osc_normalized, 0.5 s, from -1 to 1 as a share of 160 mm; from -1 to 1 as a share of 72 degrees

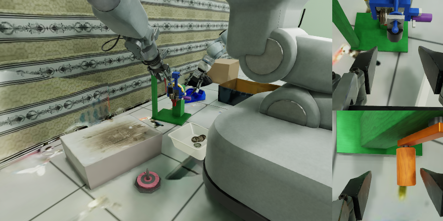R 459 -227 135, 29 47 -83, 83 31 47, 56. L 365 56 281, 24 -67 -70, -94 -35 1, 45. Camera -261 684 518, 64 -65 -40, -71 -70 0

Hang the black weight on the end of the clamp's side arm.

[-0.086, -0.145, 0.240, -0.002, -0.001, -0.001, -0.11, 0.000, 0.000, 0.000, 0.000, 0.000, 0.000, 0.09]
